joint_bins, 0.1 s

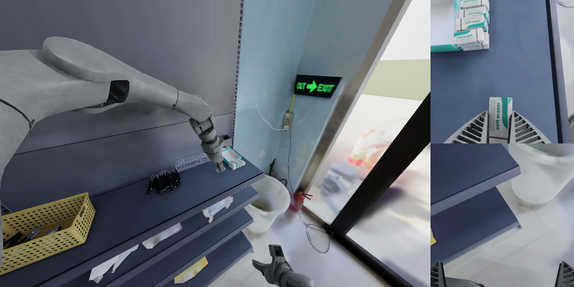R joints -86 0 -1 -113 0 -47 -1, 331 -227 -267, 49 -1 -87, 1 -100 1, 119. L joints -64 18 128 -86 -104 44 -3, 623 2 103, 29 -22 -93, -86 -48 -16, 22. Base. Camera 59 27 593, 86 0 -50, 0 -100 0

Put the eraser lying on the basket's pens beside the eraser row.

128 128 128 128 128 128 128 253 128 128 128 128 128 128 128 37 129 126 126
